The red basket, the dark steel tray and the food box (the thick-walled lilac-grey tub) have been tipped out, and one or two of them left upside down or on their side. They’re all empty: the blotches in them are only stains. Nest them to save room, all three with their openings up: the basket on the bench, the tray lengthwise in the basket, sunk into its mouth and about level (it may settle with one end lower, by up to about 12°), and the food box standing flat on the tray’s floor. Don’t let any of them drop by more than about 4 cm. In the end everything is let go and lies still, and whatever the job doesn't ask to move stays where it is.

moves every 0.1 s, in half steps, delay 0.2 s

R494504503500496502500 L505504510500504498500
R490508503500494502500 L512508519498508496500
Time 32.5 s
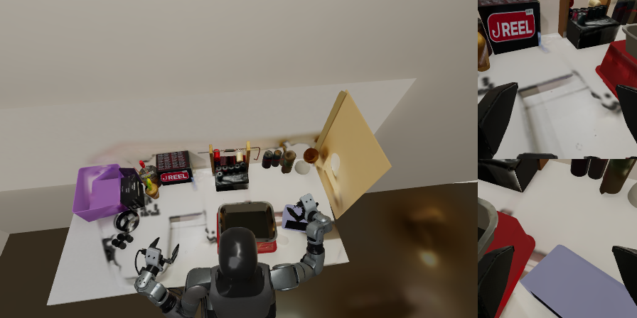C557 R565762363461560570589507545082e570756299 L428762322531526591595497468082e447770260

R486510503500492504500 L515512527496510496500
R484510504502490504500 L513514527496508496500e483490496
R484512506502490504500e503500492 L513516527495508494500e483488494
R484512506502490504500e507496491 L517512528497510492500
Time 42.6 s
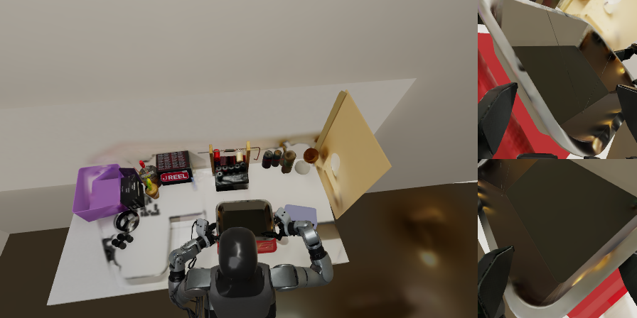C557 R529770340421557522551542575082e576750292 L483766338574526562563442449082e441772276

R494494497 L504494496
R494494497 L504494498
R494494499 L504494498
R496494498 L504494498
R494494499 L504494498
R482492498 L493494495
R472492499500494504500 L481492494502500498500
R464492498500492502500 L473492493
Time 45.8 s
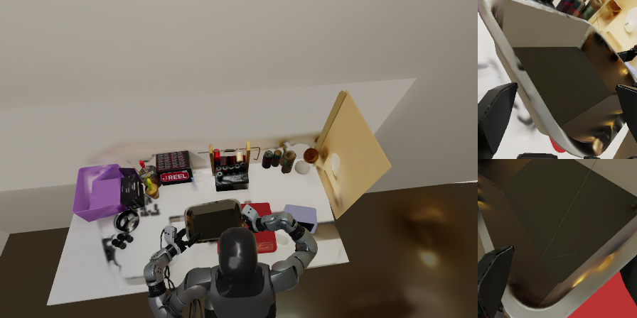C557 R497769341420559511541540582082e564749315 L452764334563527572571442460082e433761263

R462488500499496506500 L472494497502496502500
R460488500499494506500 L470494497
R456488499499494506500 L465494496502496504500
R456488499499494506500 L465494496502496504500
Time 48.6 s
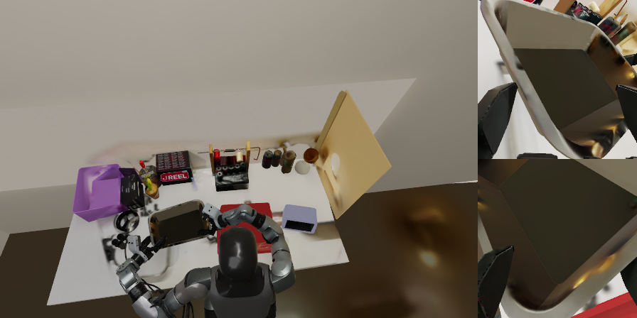C557 R459772342421561499531541586082e532747328 L416768329547530583578443476082e426750262

R468500499503496506500 L476506498501498506500
R470506499502496504500 L478512498501498506500
R468510499 L476518498501496506500
R468510499504496504500 L474518499501496506500
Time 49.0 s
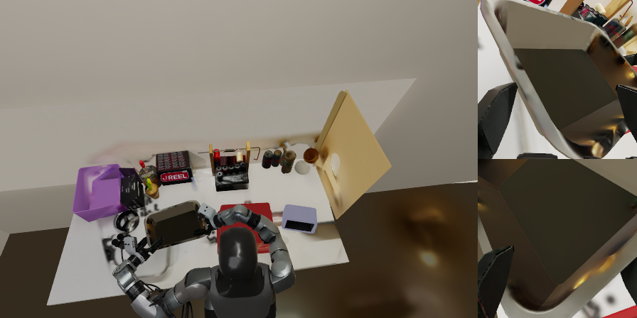C557 R455775343421561498530542586082e528747328 L412770329546531583579443478082e425750264

R466512500504496504500 L474520499501496506500
R470508499504496504500 L478516498499498506500
R474510501504498504500 L482518498499498508500
R478512500504498504500 L486522499499500506500
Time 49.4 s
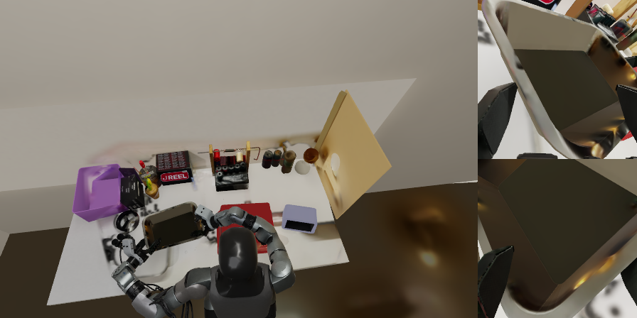C557 R452780343421561497530542586082e525747327 L409775328543531585580443480082e425752265

R480516500504498504500 L486526499501498506500
R482520498 L488528497499498506500
R481520496 L488528497499498506500
R484518498 L490526499499498506500
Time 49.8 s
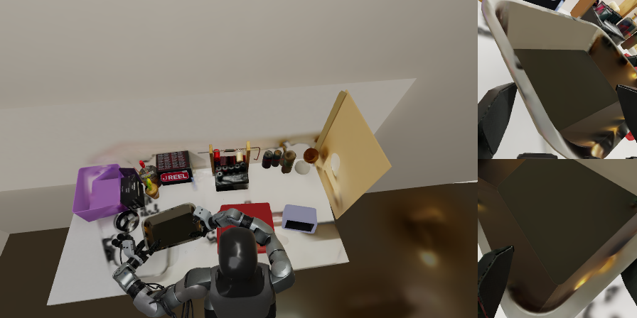C557 R450784343422562497530541586082e523748326 L408780329542531585580443481082e426753267

R484516498 L492524499499498506500
R485514495 L492520497497500506500
R485510495 L492518499499500506500
R485508495 L492516499499500506500
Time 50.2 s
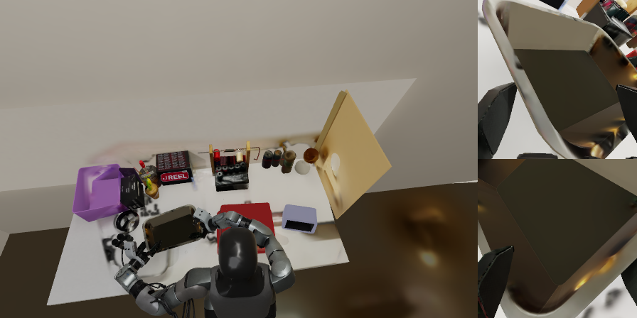C557 R450789343422562498530541586082e522749325 L408785329541532585581444482082e426755268

R485506495 L492514499499500506500e496496502
R485500495 L492510497499500506500e496492500
R485498495502496504500 L492506499
R485500495 L492504501
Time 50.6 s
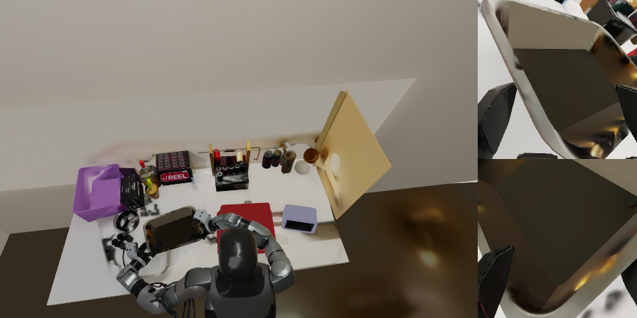C557 R450793343422562498530541586082e522750324 L408788328542533585581444482082e426756269

R487500495 L492506501
R485500495 L492506501499498506500
R487500493502498502500 L492508499
R487502493 L492508499499498506500
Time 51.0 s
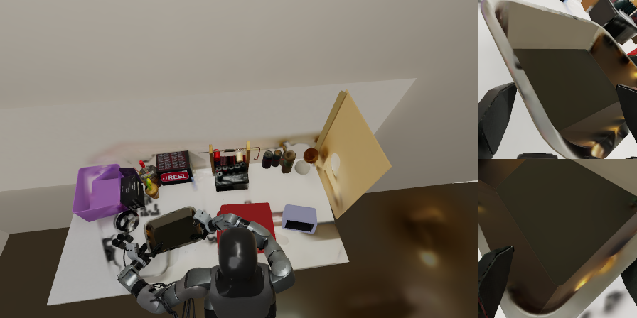C557 R450794343422562497530541586082e521750324 L408790329541532585581444482082e426756270

R487502493 L492508499
R487500495 L492506499
R487500495 L492506499
R487502495 L492508499
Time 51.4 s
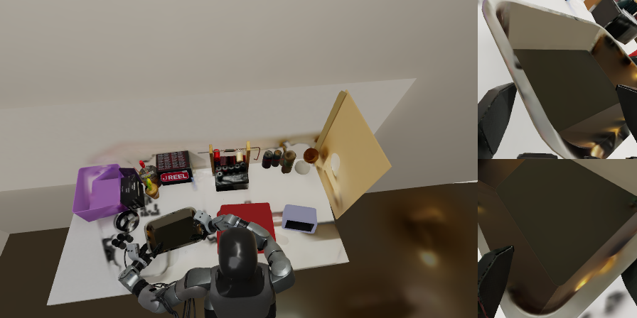C557 R449796343422563498531542586082e520751323 L408792329540533586582445483082e427757270

R487502493 L492510499
R487502493 L494510499496498504500
R487502493 L494510497494498505500e496494498
R487500493 L494508497496500504500
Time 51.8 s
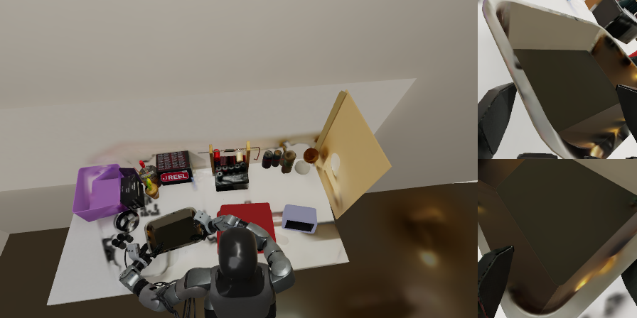C557 R449798343422562498531542586082e520751323 L407793329540532586582445483082e427758272

R487496493 L492502499
R489494493 L492500499
R489494491 L492498497
R489494491 L492498497
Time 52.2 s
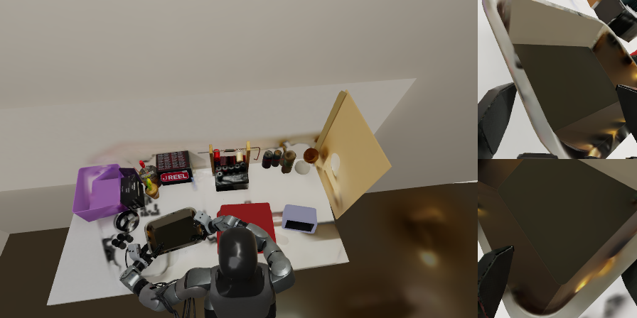C557 R449798344422562498531542586082e519751322 L408794329540533585582445483082e427757272

R489494493 L494498499
R491494493 L494498499
R493494495 L496498498
R494494497 L498498500
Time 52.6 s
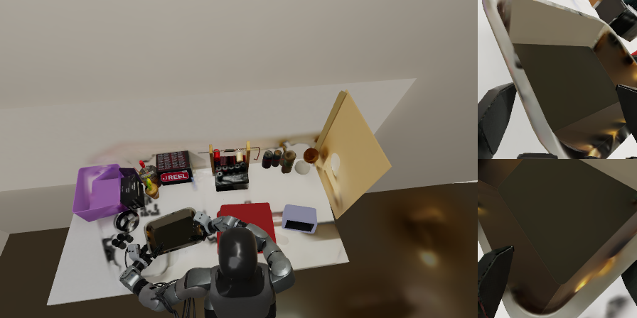C557 R449798343422562498530541586082e519751322 L407794329539534585582446484082e427757272

R496494498
R496496500
R496496500
R509496505 L490498497
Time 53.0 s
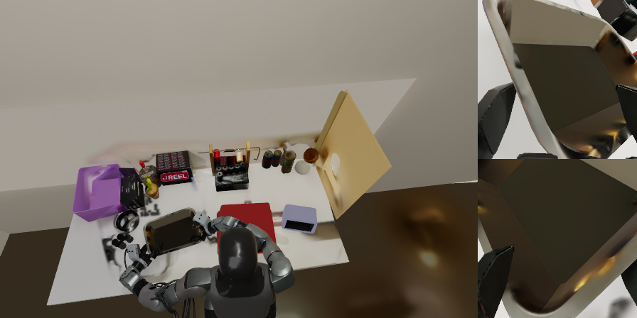C557 R448798343422562497530541586082e519752322 L407794328539535585583446484082e426757273

R521496508 L479498492
R523496508 L473500489
R531494513 L468498481494496503500
R538490520499504492500 L468492481494496503500
R536466520499506492500 L470468483494494503500
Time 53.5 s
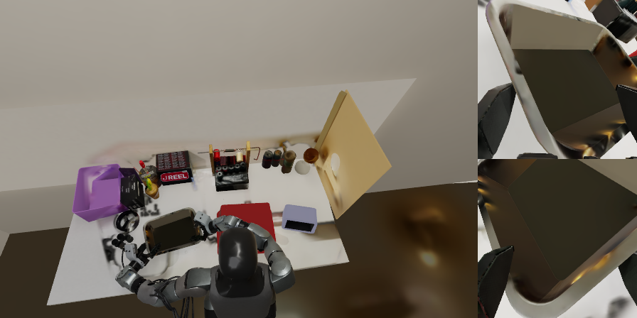C557 R449795342420559495525541587082e522751324 L404791328541532586582446481082e425755275

R534448519499506492500 L476446486494494503500
R532452517499510494500 L492448503
R534468519499514494500 L504462522502498500500
R536480518497516494500 L509478525
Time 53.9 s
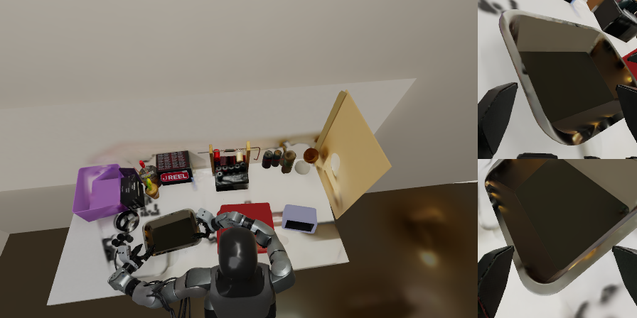C557 R453786343420559495525541588082e526750326 L401784325541536584583447483082e423752273

R538486520497516492500 L508486519
R538486520497516492500 L508484519496496500500
R540486520499516492500 L510484521e497484488
R540488520499516494500 L510486521496496500500
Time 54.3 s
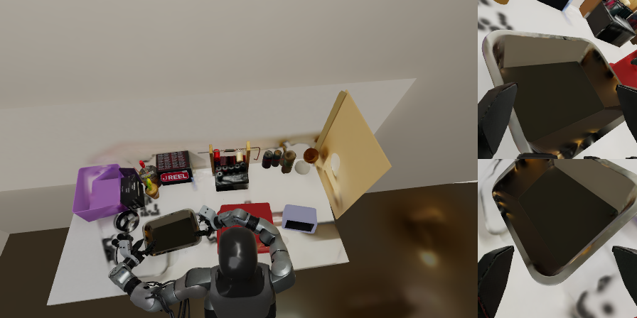C557 R456781344419559500530542586082e530749327 L404780330542535584582446481082e423750271

R534494519499514494500 L506490516
R534498521499514494500 L508498515
R540500522499516494500 L512502515498496500500
R545500526499518494500 L518502518498496498500
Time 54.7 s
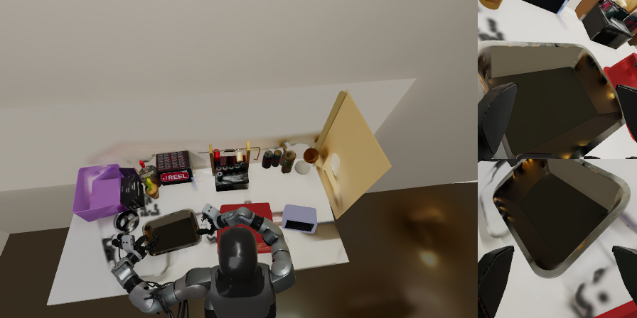C557 R459777345419559504534542584082e534750327 L407778333543536583582446481082e422748270

R545498524499518494500 L516502518496496498500
R542498522499518494500e519514490 L516502518
R544498522499518494500e517516490 L516502518498498500500
R547498525501518492500 L518502520
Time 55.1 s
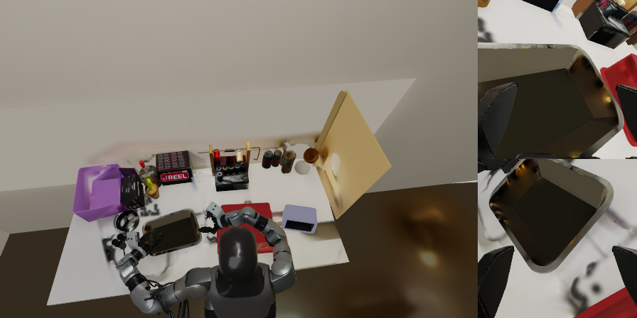C557 R464775347419558510540542581082e537751326 L411778336544537582581445481082e423749269

R538500518501514492500 L511504513498496498500
R538506520499514492500 L513506511496496498500
R542510520499516494500 L515506512
R546508521499518494500 L520506516496498498500
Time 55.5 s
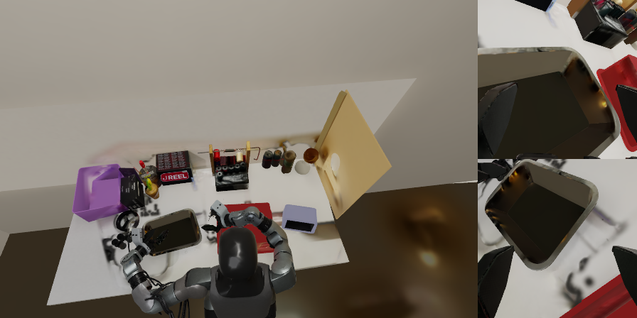C557 R467773348420558515545542579082e539754324 L415778339546536581581445479082e423750270

R546506521501516494500 L522506516
R544506522501516494500 L522508516
R546508521499516494500 L522506516498498500500
R546508519499516494500 L522506516496498498500
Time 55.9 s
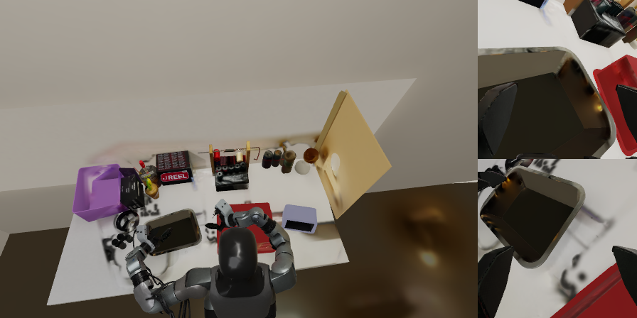C557 R472772350420557522550542576082e542755323 L420778342547537580580444478082e423751270

R540508516499514492500 L513508513
R538510516501514492500 L515508510496498498500
R542512518499514494500 L517508510
R546512519499516494500 L523506512
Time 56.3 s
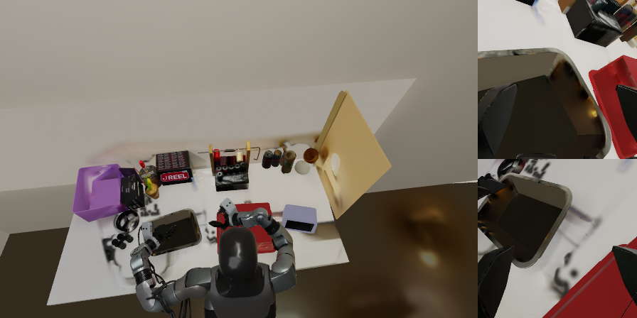C557 R476771351421556526554542573082e544756322 L424778344549537579580444478082e424752271

R546510521501518494500 L526506513496498498500
R546508519501518494500 L526506513
R546510519501516494500e512512485 L524508514
R546510519499516494500e510512485 L524506514496498498500
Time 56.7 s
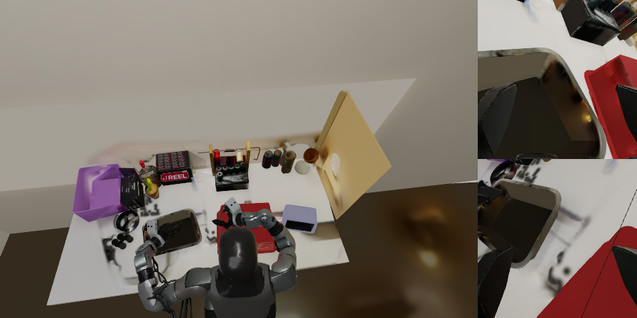C557 R481770353423555533559542569082e547757320 L430779346550538578579443477082e424754272

R542512518501514492500 L517506510
R544514520501514490500 L517506508
R544516518501514492500 L521506508
R548516517499516492500 L525504509496498498500
